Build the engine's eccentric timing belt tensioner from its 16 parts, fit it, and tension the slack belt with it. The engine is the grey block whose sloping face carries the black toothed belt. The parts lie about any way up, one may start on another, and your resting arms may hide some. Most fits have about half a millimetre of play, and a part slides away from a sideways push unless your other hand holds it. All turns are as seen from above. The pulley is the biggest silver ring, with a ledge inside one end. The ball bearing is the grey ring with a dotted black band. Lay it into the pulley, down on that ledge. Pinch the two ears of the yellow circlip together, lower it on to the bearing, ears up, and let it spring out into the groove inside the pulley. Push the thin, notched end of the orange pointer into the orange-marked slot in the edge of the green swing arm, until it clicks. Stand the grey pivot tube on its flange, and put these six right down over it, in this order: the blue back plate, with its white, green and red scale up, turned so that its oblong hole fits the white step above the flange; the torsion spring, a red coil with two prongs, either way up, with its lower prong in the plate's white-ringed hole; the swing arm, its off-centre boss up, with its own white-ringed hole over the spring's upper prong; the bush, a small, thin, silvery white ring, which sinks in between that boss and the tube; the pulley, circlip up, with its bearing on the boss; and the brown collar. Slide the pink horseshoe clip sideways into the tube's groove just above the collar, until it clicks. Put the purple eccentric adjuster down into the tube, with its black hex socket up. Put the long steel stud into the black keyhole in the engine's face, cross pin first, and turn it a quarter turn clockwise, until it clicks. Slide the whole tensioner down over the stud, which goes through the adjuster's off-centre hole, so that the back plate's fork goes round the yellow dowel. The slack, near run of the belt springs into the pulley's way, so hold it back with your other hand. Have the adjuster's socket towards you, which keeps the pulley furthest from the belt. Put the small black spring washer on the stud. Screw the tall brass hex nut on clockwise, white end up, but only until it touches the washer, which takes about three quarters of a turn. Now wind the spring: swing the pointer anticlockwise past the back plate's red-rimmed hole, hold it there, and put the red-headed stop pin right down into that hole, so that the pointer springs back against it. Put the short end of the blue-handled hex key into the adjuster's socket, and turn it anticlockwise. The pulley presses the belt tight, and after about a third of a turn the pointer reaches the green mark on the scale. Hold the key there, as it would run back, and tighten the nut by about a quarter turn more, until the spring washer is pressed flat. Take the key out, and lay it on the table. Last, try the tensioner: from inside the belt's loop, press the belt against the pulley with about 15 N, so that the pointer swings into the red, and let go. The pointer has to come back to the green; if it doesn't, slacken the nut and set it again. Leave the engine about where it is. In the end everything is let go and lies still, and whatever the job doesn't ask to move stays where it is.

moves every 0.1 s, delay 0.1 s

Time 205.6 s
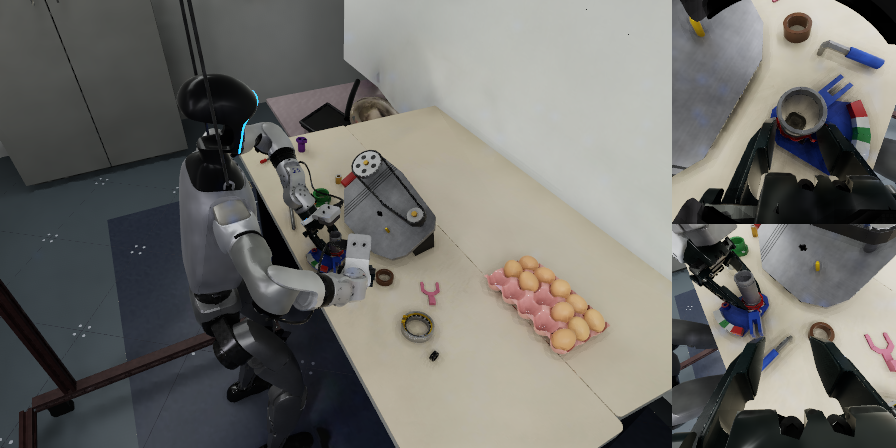C542 R509695428509556583599502488047e474642369 L498711457557573462440506420043e454658509

L499502501501499500514
L499502501501499500510
L499501500501499500508
L498501498
L497501498
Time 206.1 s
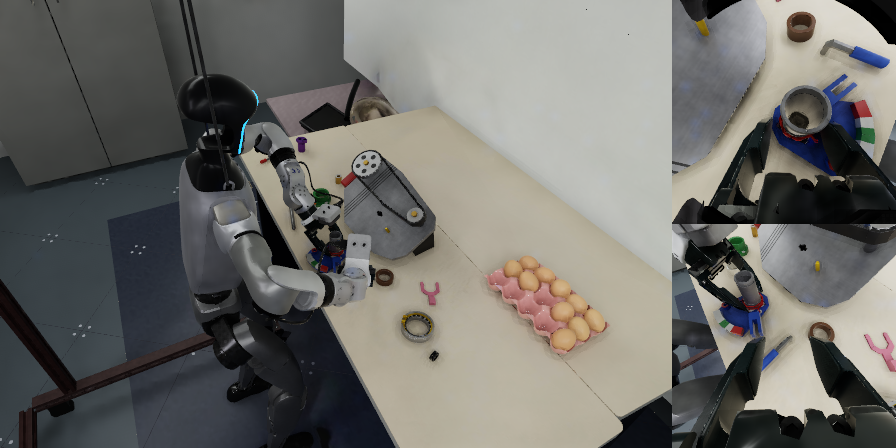C542 R509695428509556583599502488047e474642369 L498711458559573464441507419052e454658509

L497501498
L498501498
L498501498
L498501498
L498501498
L498501498
L498501498
L498501498
L498501498
L498501499
L499500499
L499500499
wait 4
L499491499
L499481499
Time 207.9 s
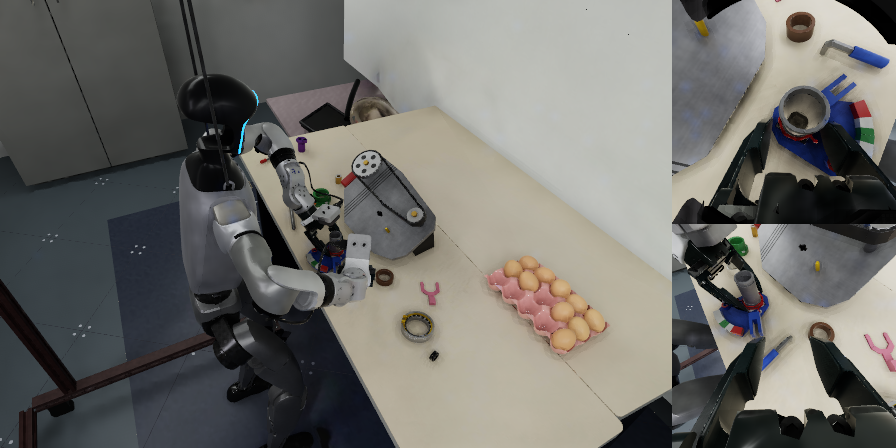C542 R509695428509556583599502488047e474642369 L498711458558573464441507420052e454657509

L501469500
L506460500498499498500
L507458502496496498513
L508458505494493498513
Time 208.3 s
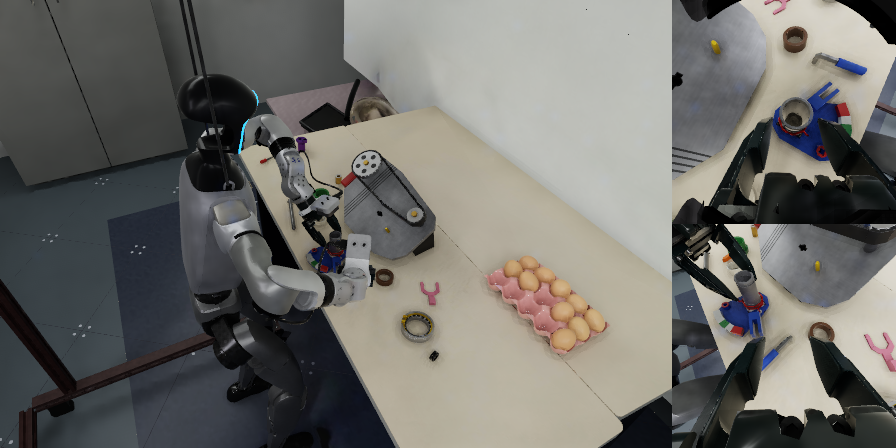C542 R509695428509556583599502488047e474642369 L497702458556574463439506421055e454652510

L512464523489484498507
L516469539486477497500
L513482554488472497500e461500519
L508492560492473498500e461502515
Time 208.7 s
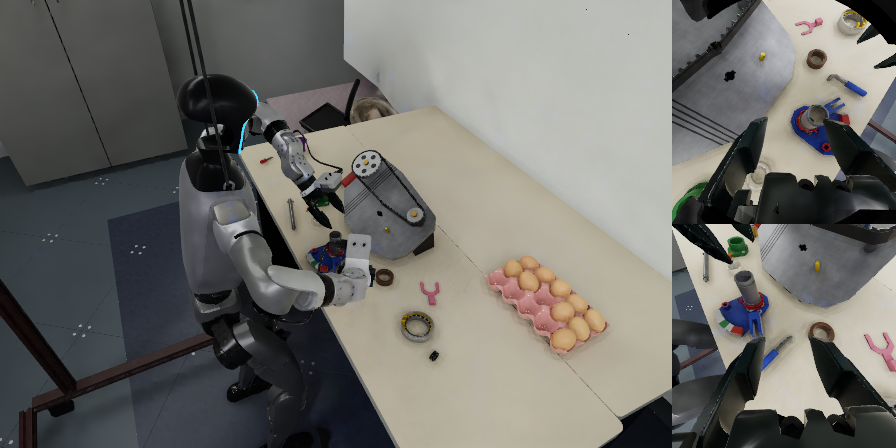C542 R509695428509556583599502488047e474642369 L499693469562572468457497410064e447646515

L501500564497474499500
L497503566501475499500
L490508563503477500500
L486511561505479500500
